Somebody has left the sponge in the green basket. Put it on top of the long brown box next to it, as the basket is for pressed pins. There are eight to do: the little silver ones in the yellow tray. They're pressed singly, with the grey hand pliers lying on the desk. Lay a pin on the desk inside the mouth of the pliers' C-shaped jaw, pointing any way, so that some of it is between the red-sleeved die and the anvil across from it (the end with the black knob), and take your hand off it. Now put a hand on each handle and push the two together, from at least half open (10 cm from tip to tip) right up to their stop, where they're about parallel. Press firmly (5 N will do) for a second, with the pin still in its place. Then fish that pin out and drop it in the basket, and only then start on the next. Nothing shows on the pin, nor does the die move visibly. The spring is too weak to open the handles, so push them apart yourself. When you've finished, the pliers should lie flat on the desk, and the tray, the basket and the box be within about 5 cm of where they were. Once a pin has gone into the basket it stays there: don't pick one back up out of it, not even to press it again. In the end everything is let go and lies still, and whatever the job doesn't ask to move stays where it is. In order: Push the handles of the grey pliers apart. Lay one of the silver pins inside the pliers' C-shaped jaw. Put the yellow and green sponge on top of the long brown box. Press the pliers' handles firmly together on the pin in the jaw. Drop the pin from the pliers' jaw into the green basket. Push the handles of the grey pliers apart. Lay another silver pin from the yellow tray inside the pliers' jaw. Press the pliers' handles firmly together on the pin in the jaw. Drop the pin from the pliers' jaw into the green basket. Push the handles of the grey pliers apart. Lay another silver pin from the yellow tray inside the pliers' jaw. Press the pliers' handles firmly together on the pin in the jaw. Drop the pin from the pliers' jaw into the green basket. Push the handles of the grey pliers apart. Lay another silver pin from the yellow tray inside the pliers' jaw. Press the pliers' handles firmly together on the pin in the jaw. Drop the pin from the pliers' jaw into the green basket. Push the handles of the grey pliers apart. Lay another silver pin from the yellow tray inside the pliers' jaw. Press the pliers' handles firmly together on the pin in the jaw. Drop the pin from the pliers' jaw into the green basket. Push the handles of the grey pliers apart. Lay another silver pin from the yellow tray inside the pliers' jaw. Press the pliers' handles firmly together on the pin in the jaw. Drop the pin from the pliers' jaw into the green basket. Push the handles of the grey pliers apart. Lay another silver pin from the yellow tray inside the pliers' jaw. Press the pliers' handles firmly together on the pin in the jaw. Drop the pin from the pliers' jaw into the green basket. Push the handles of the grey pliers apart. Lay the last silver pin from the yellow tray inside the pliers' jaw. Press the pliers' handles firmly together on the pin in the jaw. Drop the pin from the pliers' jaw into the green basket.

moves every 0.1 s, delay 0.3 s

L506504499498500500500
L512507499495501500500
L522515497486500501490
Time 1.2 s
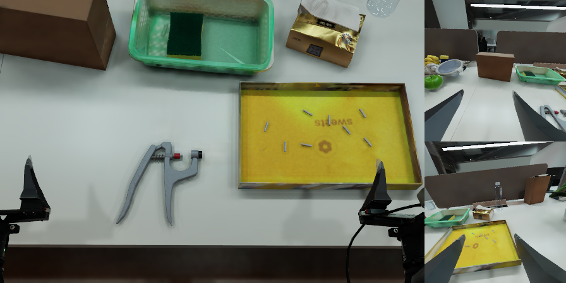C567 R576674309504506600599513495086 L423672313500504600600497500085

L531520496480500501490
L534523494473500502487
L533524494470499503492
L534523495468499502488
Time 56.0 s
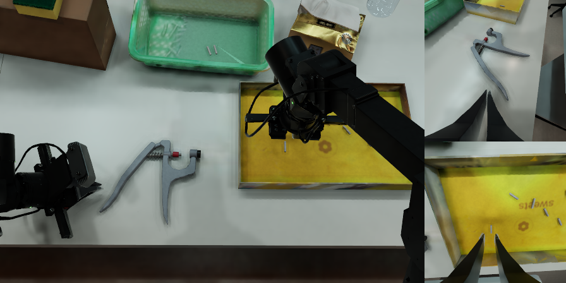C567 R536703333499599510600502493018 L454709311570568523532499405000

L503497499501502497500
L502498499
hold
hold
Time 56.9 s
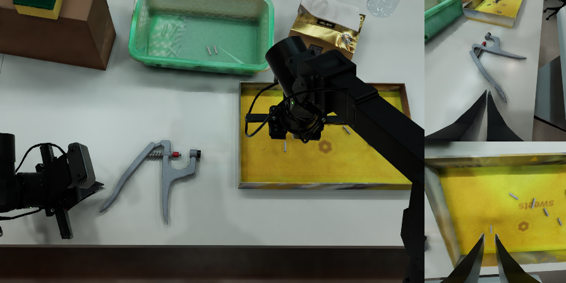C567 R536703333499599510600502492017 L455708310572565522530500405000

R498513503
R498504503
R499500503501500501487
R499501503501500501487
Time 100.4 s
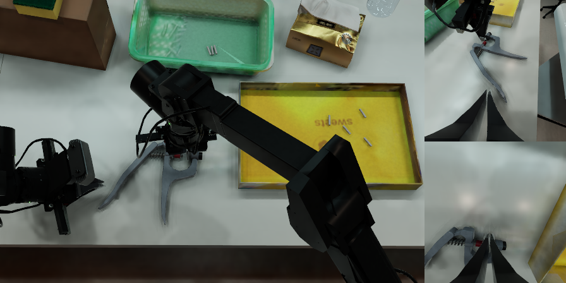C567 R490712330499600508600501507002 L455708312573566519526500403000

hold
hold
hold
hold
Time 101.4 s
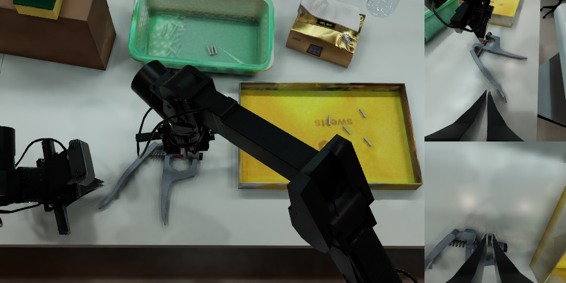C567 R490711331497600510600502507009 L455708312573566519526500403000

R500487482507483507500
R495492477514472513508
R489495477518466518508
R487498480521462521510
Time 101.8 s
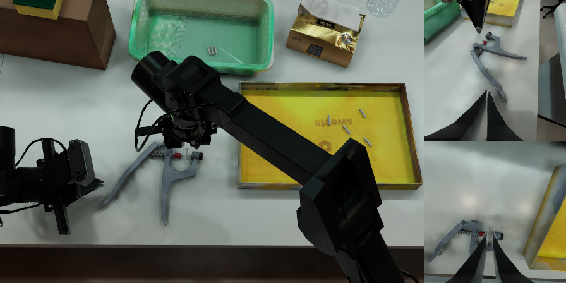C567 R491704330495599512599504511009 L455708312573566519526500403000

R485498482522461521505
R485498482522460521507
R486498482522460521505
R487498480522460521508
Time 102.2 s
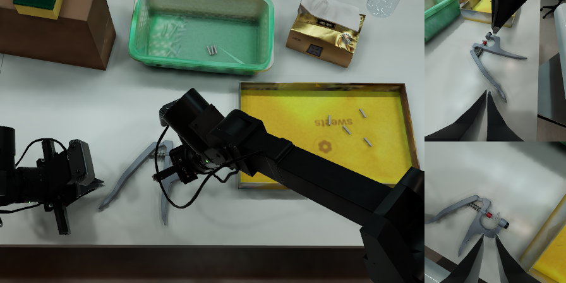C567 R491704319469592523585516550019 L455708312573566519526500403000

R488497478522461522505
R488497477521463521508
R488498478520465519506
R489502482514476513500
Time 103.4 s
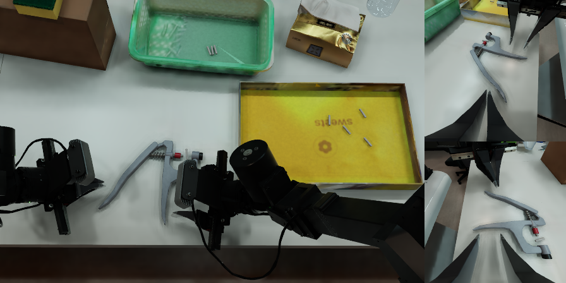C567 R486707303418557508512503599035 L455708312573566519526500403000

hold
hold
hold
hold
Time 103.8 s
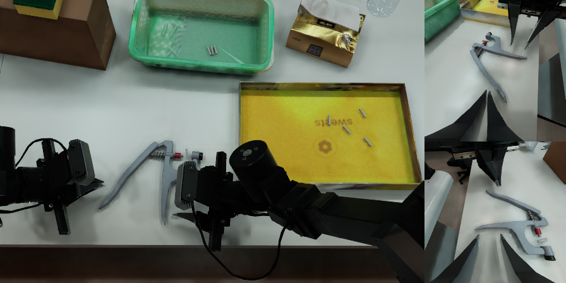C567 R486708302418557507511504599035 L455708312573566519526500403000

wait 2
R498505500 L501505500500501500500
R496509500 L503511501500502500500
R494511500 L508515497500503499500
R493509501 L513514495500504499500
R496505501 L518507490501508497500
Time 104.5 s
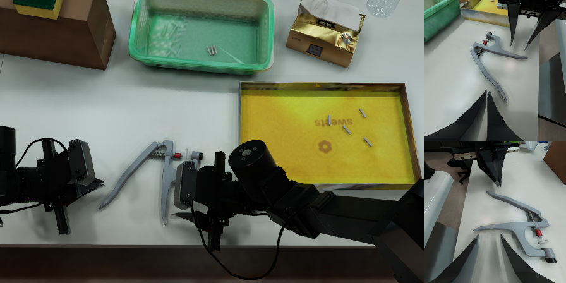C567 R486709303418557506510503599035 L455709312573566519526500403000

R499502502 L520501488501512495500
L524499485500514494500
L525498485500514494500
L522498488501512495500
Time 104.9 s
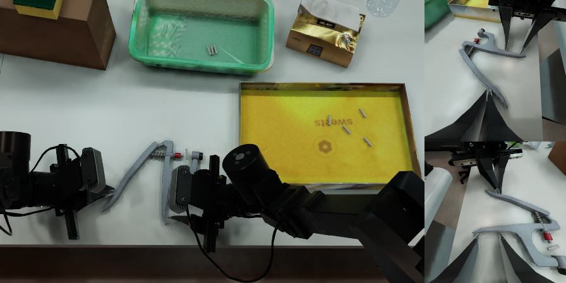C567 R484712302418556505509503600035 L460714309575564514519500402000

L518498492500510495500
R497498500501500501500 L513497493499507495500
R494496498501499502500 L510496493499505495500
R492495496501498503500 L508495493499503495500
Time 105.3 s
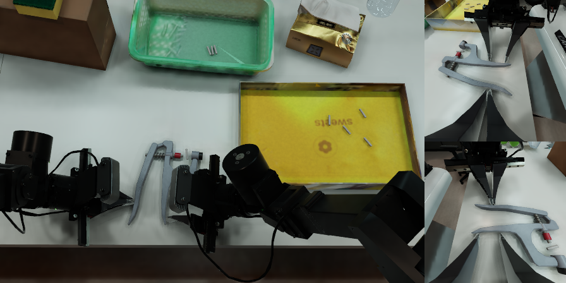C567 R484712302418556506509503600035 L468713305580560502503500400000

R490493495502497504500 L510494492498504494500
R491493495502497504500 L510494492498504494500
R491494496502497504500 L509494492498504494500
R491493496502497503500 L509494492498504494500
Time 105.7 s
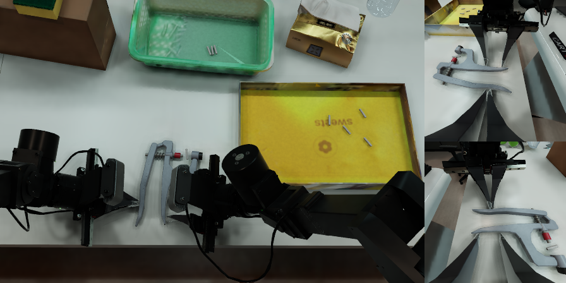C567 R483712303418556506510503599035 L469713304581558499500500400000

R491493496501497503500 L509494492498503494500
R491493495501496503500 L509494492498503494500
R491493495501496503500 L509494492498503494500
R491493495501496503500 L509494492498503495500
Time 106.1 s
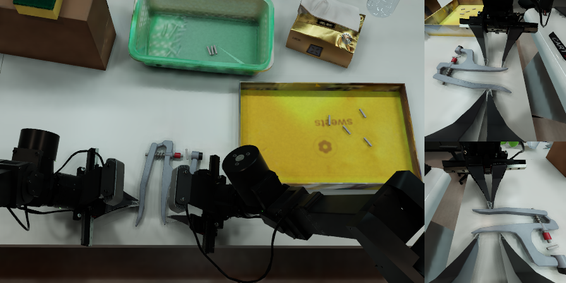C567 R483712303417556507510503599035 L470713304582558499499500400000

R491493495502497504500 L509494492498503495500
R491493495502496504500 L509495492498504495500
R491492496502496504500 L509495492498504495500
R491492496501496503500 L509495492498503495500
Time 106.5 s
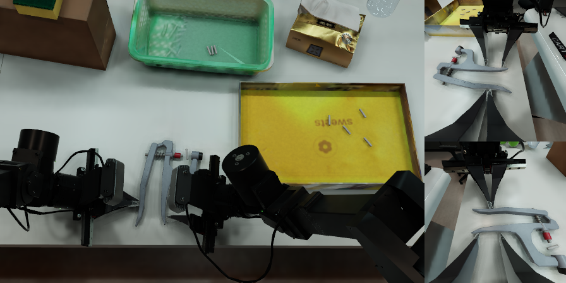C567 R483712303418556507510503599035 L470713304582558499499500400000

R491492495501497503500 L509495492498503495500
R491493495501497504500 L509495492498503495500
R491492496502496504500 L509495492498504495500
R491492496502496504500 L509495492498504495500
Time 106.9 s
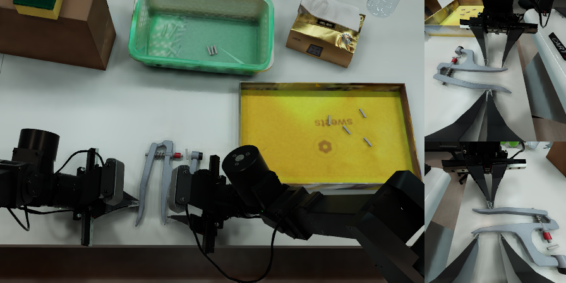C567 R483712303418556507510503599035 L470713304582558499499500400000

R491492495502496504500 L509495492498504495500
R491492495502496504500 L509495492498503495500
R491492496502496504500 L509495492498503495500
R491492496502496504500 L509495492498503495500
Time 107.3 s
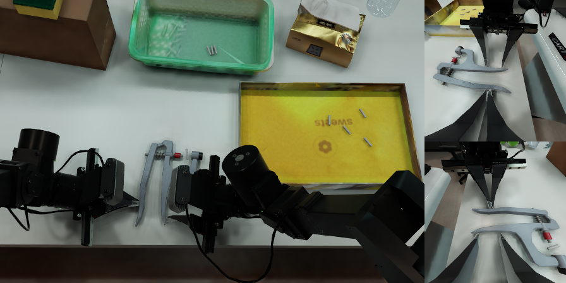C567 R483712303418556507510503599035 L470713304582558499499499400000

R494494497501498502500 L506497494499503496500
R497496498501499501500 L503498496500502498500
R500498500500500500500 L500499498500501499500
R503499501500500499500 L497501499500500501500
R507495500500502499500 L491495497
R511490500499503498500 L486489494
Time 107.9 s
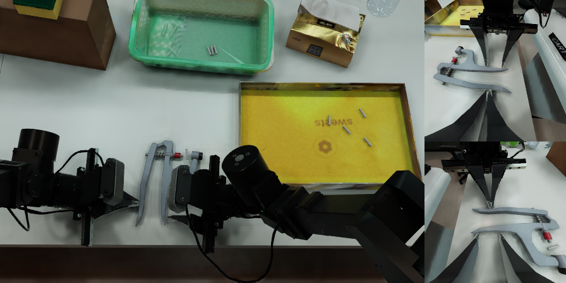C567 R483712303418556507510503599035 L470713304582558499499500400000

R511482501493513493500 L485484490
R509478501487522488500 L488482486
R506481507482531484492 L494489490
R508488513479536481492 L498495495
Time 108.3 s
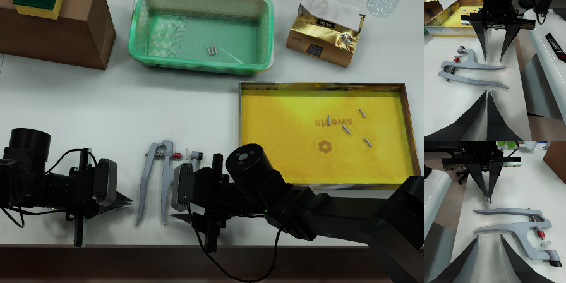C567 R485709303419557509514504599035 L466710303581558500500500400000

R511497519478538479492 L500499498
R511501521478538479500
R512506522478538479494
R513506521478538479500
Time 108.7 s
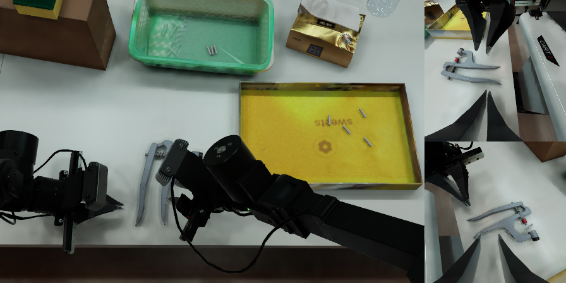C567 R485700307436573523549516586028 L464706300581558499499500400000

R513504523479538479494
R514502523479537479500
R516505524481534481493
R517508523482530482495
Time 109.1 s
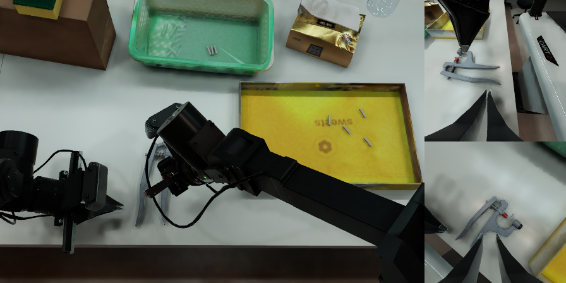C567 R485699317467591525585517550020 L464706300581558499499499400000

R516512517489519488500
R515514510494508493500
R510507504498502496500
R506501502
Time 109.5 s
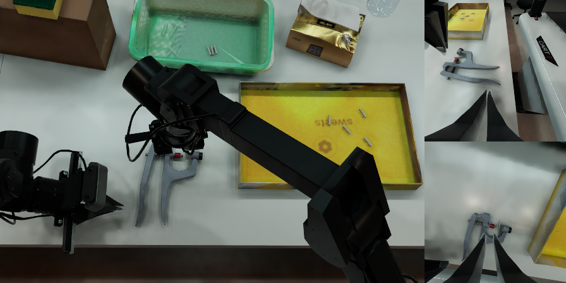C567 R487701328492599513599506511013 L464706300581558499499499400000

R505499499
R505499499
R505499499
R504500499
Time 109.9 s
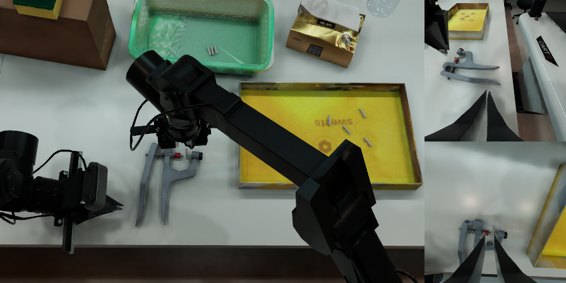C567 R488704330496599510600504506013 L464706300581558499499499400000

R503500499
R502500500
hold
hold
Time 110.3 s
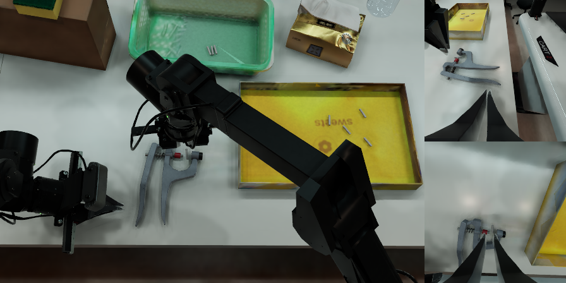C567 R489704330497599510600502506013 L464706300581558499499499400000

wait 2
R501505500500502500500
R501510501500505500500
R501516502500507501500
R500519503500507501500
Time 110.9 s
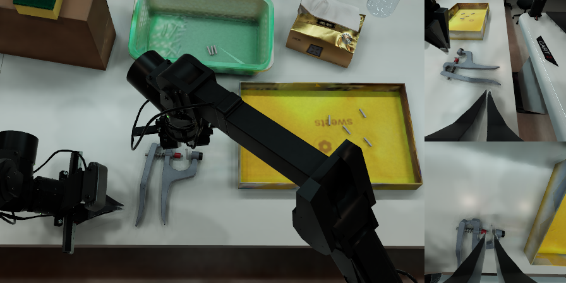C567 R490704330498600509600502506013 L464706300581558499499499400000

R499519502500505501500
R498516502
R498509501
R498504501
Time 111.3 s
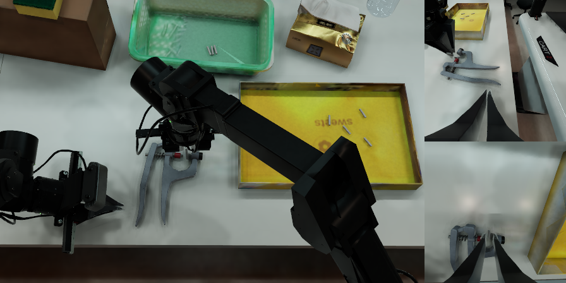C567 R491710330499600509600501500013 L464706300581558499499499400000

R499502500500500501487
R499501500500500501487
hold
hold
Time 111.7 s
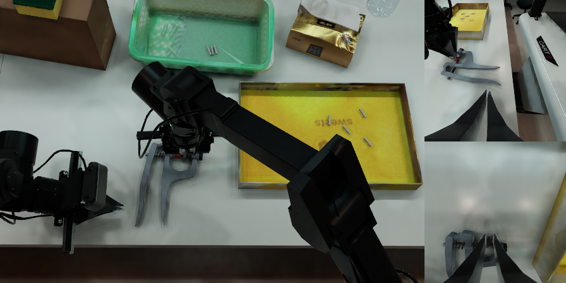C567 R491713331498600509600502499008 L464706300581558499499499400000

hold
hold
hold
hold
R499493501
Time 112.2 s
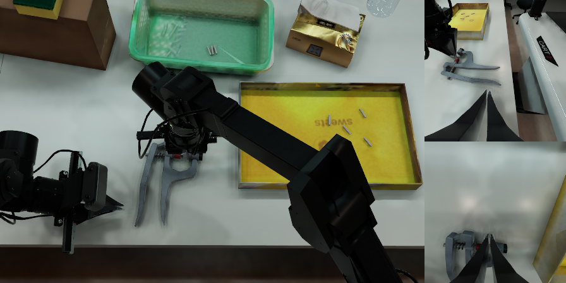C567 R490713331498600510600502499003 L464706300581558499499499400000

R498486503
R499474506501500500499 L502500501498496502500
R502467507502500500499 L504499502496491503500
R508457515506498501499 L507500504492479509500
R512449524511495503499 L509501505488469513500
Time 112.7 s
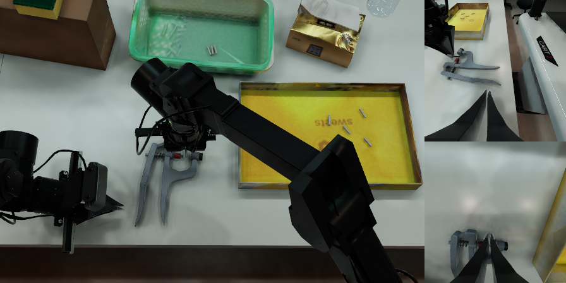C567 R490710332497599510600503499003 L464706300581558499499499400000

R515457542517493505499 L509501509485460516500
R516470556520492507499 L508501511483455517500
R516487566520492507499 L506501511483452518500
R515493568520492507499 L505500511483451518500
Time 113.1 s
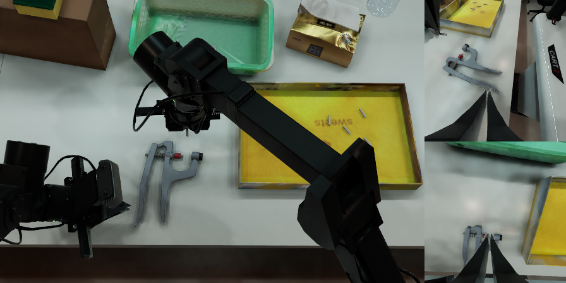C567 R491696338493598518600507503003 L468705300573567512523492403000

R512494569519492507499 L503500511484450518500
R510497569517492506499 L502501509485450518500
R508515559511493504499 L501502507486453518500
R507529549507495503499 L501502506487456517500
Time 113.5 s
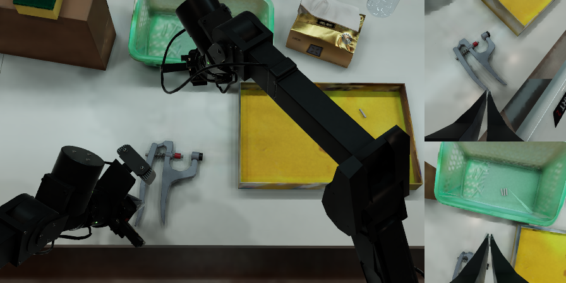C567 R499692362482590539598514512003 L473704301545585527570484431000

R502530529504497501499 L500506506493470512500
R499522517503498501499 L500509505498483508500
R496504509503498501499 L499506505501492504500
R496497506502499501499 L498501506502496502500
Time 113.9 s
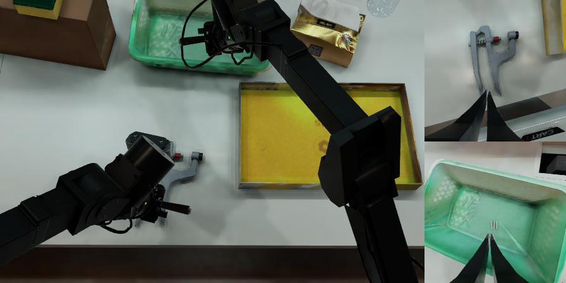C567 R504701382476585547597516519003 L477705303514596524597492476000

R498495503 L497498506503498502500
R498494501 L497499505503498502500
R499496501 L497499505503498502500
R498496501 L497499505503498502500
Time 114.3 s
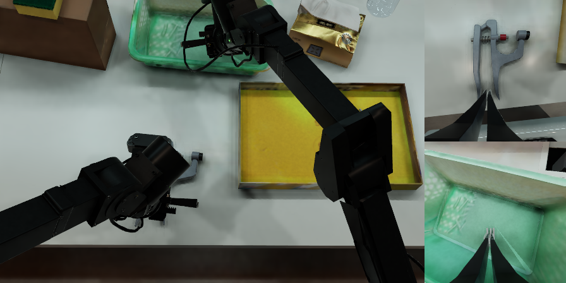C567 R504706385476584548597517520003 L478707303508597521599495485000

R498496501 L498500504
R499497500 L499500503
hold
hold
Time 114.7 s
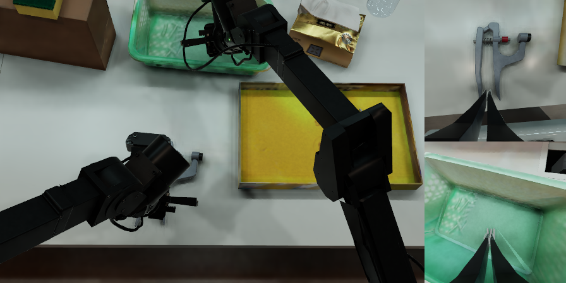C567 R504705386475584548596517520003 L477707303507597523599497487000

hold
hold
hold
hold
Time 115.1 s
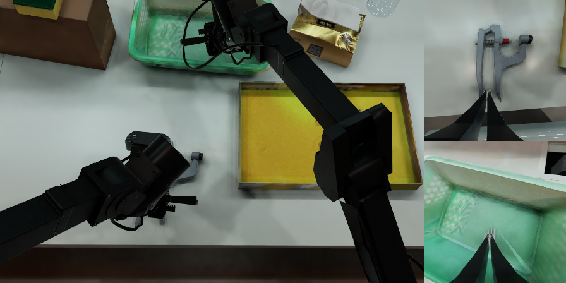C567 R504705386475584548596517520003 L477707304506597524599497487000

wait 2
R500499500501500500514 L499507499500501500514
R500499500501500500512 L497514497500502500506
R499498502501500501508 L497519497
R499496503 L499519498
R501489499 L501511500500501500517
R503484495499501500500 L501504500500501500518
R511471486495503498500 L497501499500503500525
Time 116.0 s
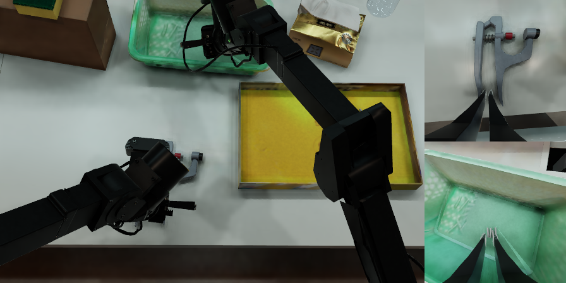C567 R503706385475584548596517521014 L476712303506597524599497486003

R518463477491505496500 L493501499500505500516
R535472468488507495500 L490501499499506500522
R550487463486508494500 L490500499499508500515
R558503462484509494500 L491500499499509500522
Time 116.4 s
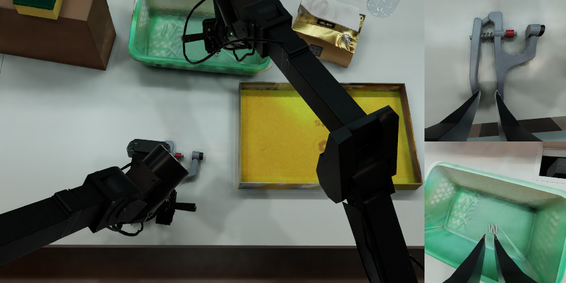C567 R505697383476585547597517519014 L476714304506597525599497485029

R560509464484510493500 L492500500500510500515
R558512464484510494500 L492501500500510501522
R555513464484509494500 L492501501499510501515
R557514464485509494505 L495501500499507500509
